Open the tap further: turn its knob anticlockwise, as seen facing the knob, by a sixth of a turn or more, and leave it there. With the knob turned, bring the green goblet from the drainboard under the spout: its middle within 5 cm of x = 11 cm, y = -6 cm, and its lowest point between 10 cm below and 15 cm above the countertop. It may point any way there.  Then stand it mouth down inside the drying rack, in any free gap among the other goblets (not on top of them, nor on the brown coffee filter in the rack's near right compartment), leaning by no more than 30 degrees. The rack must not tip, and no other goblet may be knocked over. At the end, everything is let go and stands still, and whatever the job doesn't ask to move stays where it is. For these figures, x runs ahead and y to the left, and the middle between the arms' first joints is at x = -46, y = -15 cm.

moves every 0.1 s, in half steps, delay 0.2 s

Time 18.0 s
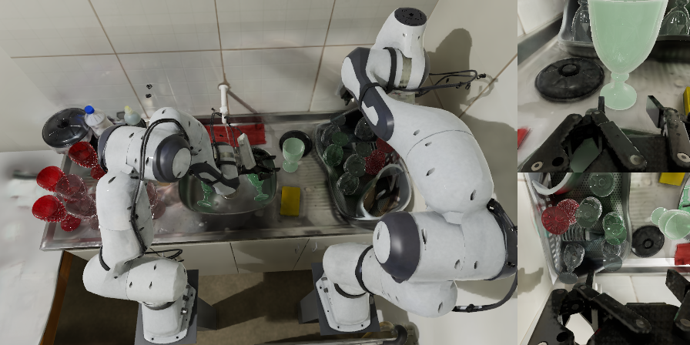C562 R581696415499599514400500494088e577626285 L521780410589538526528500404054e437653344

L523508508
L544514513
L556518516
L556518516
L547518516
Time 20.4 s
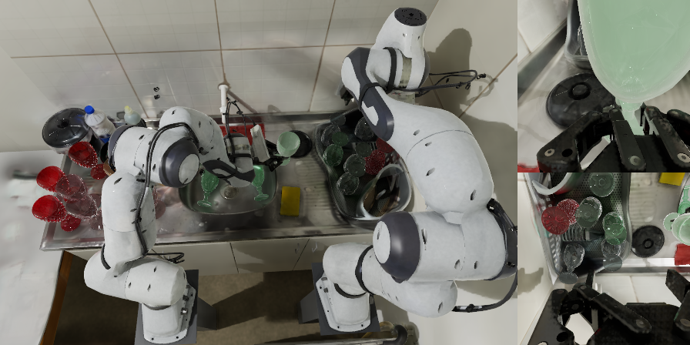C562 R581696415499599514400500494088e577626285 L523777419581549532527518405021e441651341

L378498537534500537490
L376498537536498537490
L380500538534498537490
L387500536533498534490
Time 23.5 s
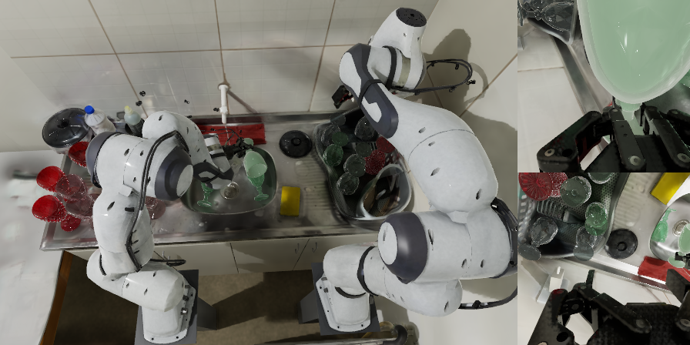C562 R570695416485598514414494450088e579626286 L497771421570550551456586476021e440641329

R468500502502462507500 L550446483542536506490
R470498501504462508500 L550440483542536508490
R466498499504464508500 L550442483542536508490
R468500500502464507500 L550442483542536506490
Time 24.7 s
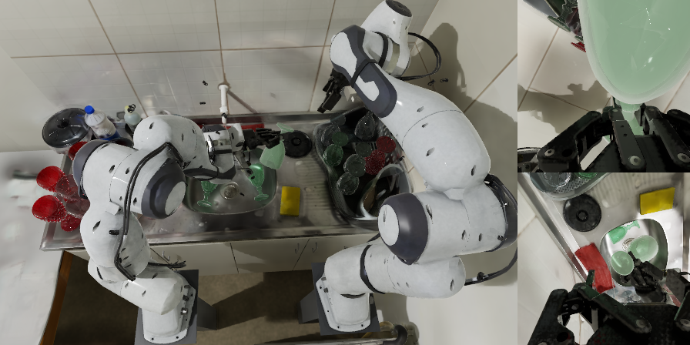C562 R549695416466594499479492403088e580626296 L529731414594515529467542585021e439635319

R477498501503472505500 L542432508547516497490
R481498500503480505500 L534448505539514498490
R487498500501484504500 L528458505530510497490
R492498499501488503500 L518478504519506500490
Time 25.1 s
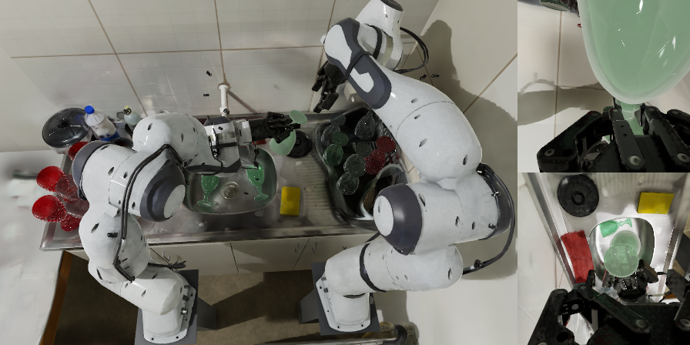C562 R544695416464593494499494400088e579626300 L537715415597503523477510597021e439634318

R494498500499492502500 L514486503511504499490
R496500501 L506496502
hold
hold
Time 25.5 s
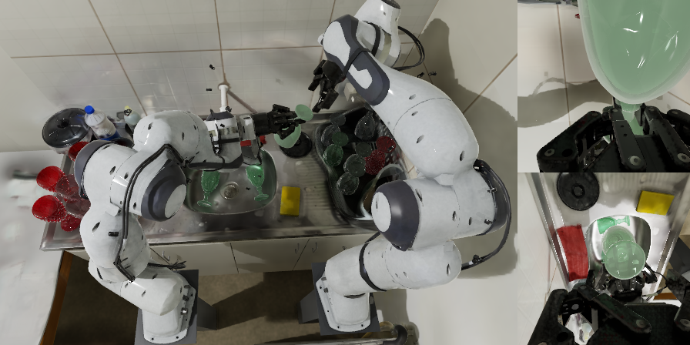C562 R543695416463593492505494400088e578626302 L540712415598500520480500598021e440635318

hold
hold
hold
hold
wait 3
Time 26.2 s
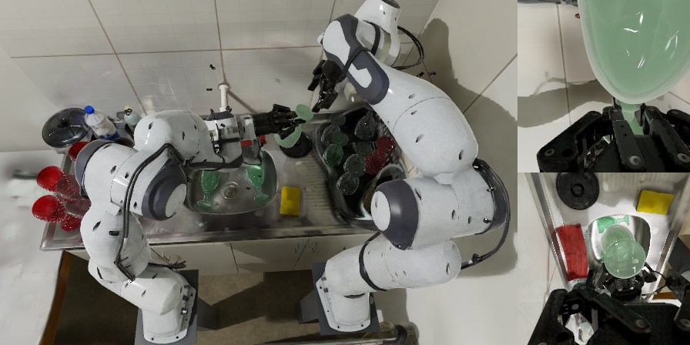C562 R543695416463593492506493400088e578626302 L540712416598500520480501598021e440635318

R496510499
R492520497
R487538496
R484546497
R484544497501500503500
R488536498
R492528499
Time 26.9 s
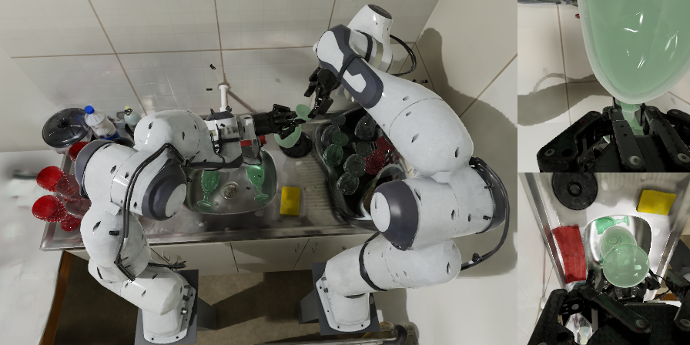C562 R540704415462592492506493400088e578626302 L540712416598500520480501598021e440635319

R492524499
R492516499
R496512501
R499506502500500500460
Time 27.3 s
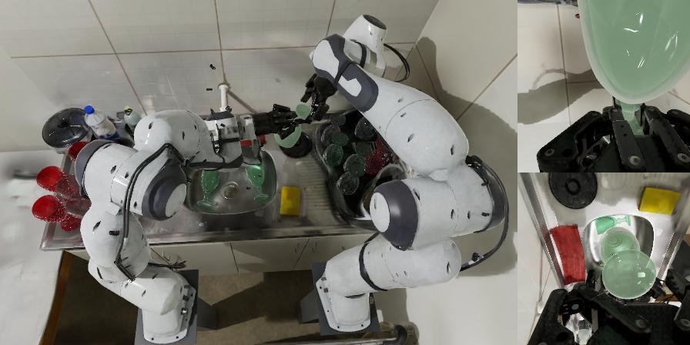C562 R538708415462592492506493400088e578626302 L540712416598500520480501598021e440635319

R499502502500500500460
R499502502500500500460
R499500502500500500460
R500502500500500500460
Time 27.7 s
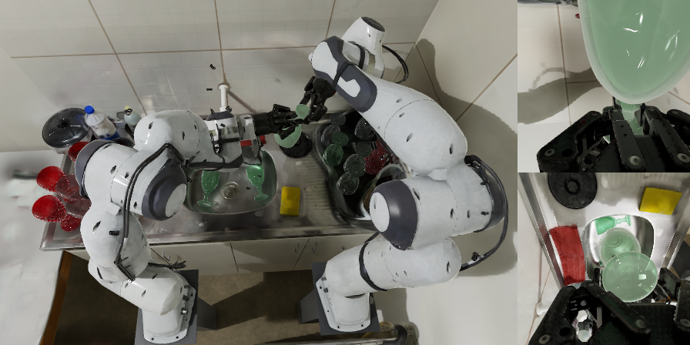C562 R538709415462592492506494400066e578626302 L540712416598500520480501598021e440635319

R499502497500500500460
R499502497500500500460
R501502498500500500460
R501502498
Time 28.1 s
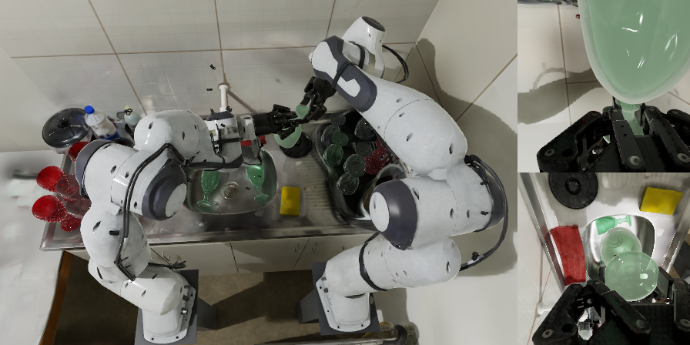C562 R538709415462592492506494400064e578626303 L540712415598500520480501598021e440635319

R501500498
R499500497
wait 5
L502498501500500500523
L502498501500500500523
L500498500500500500523
L499504496500502500515
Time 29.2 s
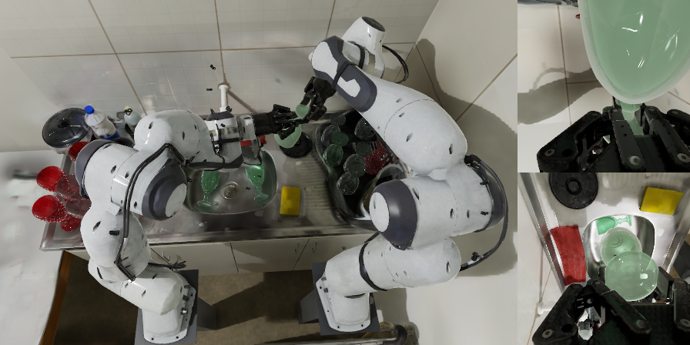C562 R538709415462592492506493400064e578626302 L540711416598500520480500598030e440635319

R503496505 L499504496500502500505
R501496503 L499506497
R501496503 L501506498
L501506498
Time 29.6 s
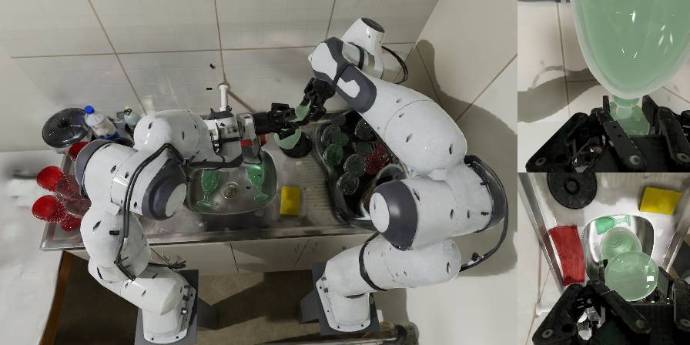C562 R538709415462592492506493400064e578626302 L540711416598500520480500598045e440635319

hold
hold
hold
hold
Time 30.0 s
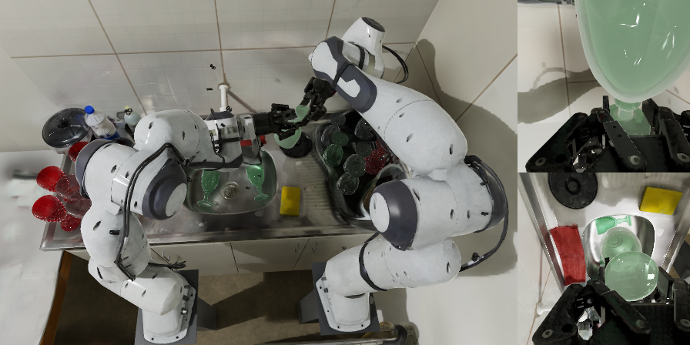C562 R538709415462592492506494400064e578626302 L540712416598500519481500598045e440635319

R509500503501500496490 L490500499
R521500507500500494490 L480500497
R546500515503500486490 L453498490
R564500522503498478490 L434496484
R593498531504498468490 L424496481
R606498536506500464490 L430498481
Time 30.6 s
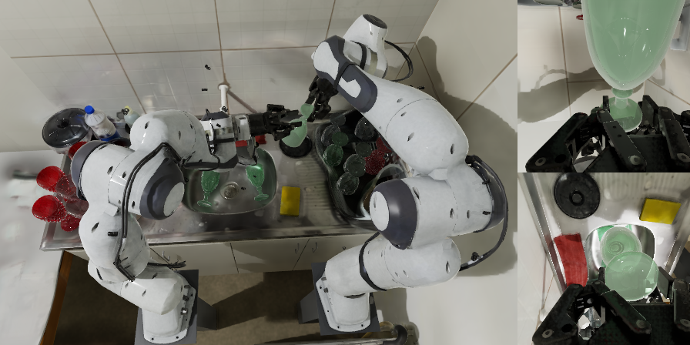C562 R547709417471595494506495400064e578627303 L532712415598500519481500598045e437634317

R623498541507500460490 L448500485
R628498541506498458490 L458498488
R626498544506498456490 L473498493
R625498544508500458490 L481498494
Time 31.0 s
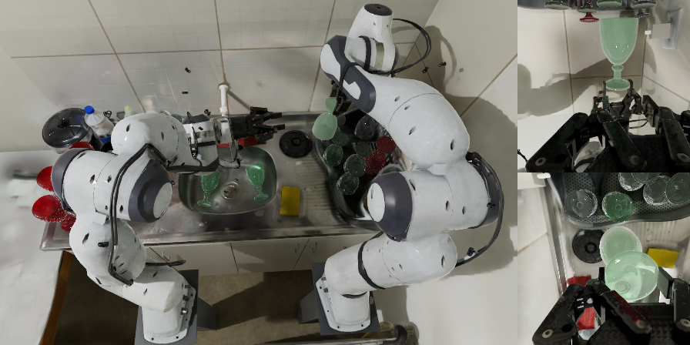C562 R571708425499600498505498400064e577627307 L520712412598500519481500598045e433632314

R607526538506500462490 L493498496
R593550531505498466490 L497498497
R550588521503498480490
R521604511502498494490
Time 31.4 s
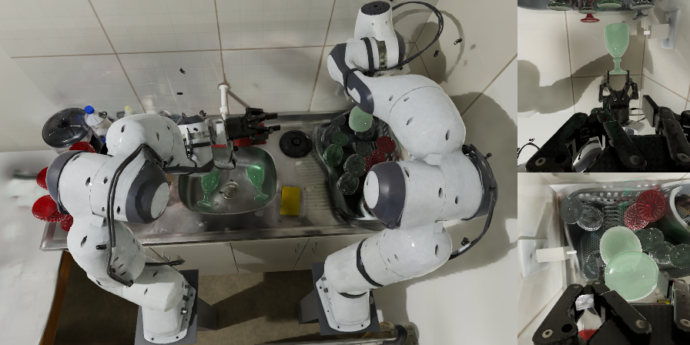C562 R595712432526596502505500400064e577628312 L518712411598500519481500598045e432631313

R506604502
R503598503
R499588502
R499580502
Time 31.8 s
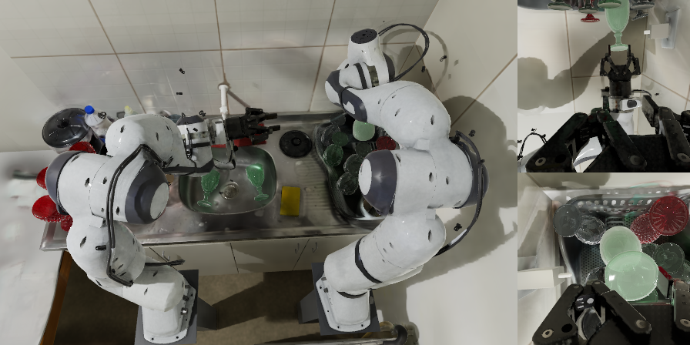C562 R597733433528596502506501400064e576630319 L518712411598500519481500598045e432631313

R501566503
R503558503
R501544503
R501538503
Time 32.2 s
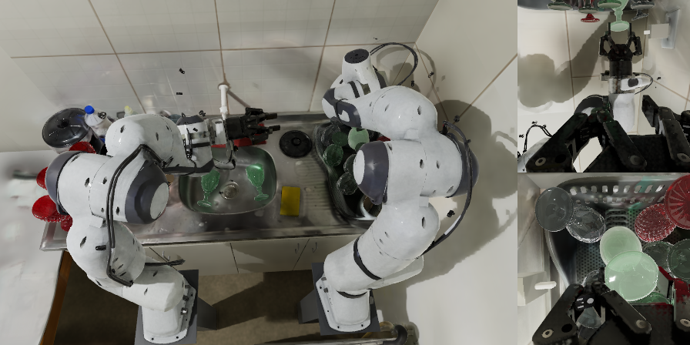C562 R597748433529596502506501400064e575632324 L518712411598500519481500598045e432631313

R502522501
R502516501
R502506501
R500504500
